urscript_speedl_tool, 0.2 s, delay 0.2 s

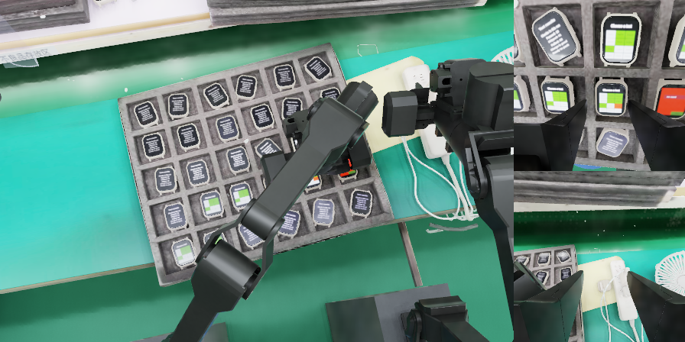R 265 740 324, -6 65 75, 100 -1 9, 43. L 97 954 249, -7 100 -2, 96 7 27, 44. Camera 1012, 0 97 26, 100 0 0

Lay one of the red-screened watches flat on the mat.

speedl(in_tool([-0.002, 0.040, -0.001, -0.09, -0.01, 0.08]), a=5) # right
rq_move(123) # right
speedl(in_tool([0.000, 0.008, 0.023, 0.00, 0.00, 0.00]), a=5) # left
rq_move(125) # left
